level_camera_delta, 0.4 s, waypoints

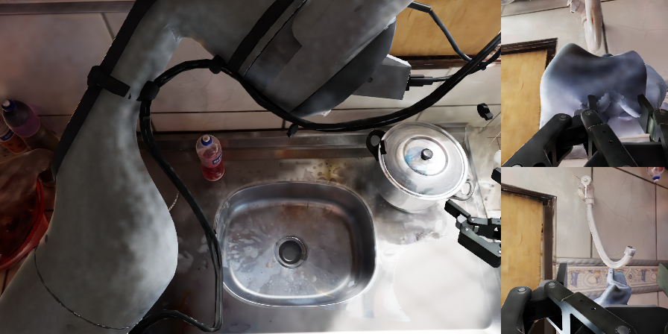R 321 573 195, -47 42 77, -85 0 -52, 88. L 106 462 405, 5 85 52, -99 -1 12, 41. Camera 1096, 0 93 37, 100 0 0

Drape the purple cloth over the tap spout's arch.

R500500500500500500501 L493537493484500501462
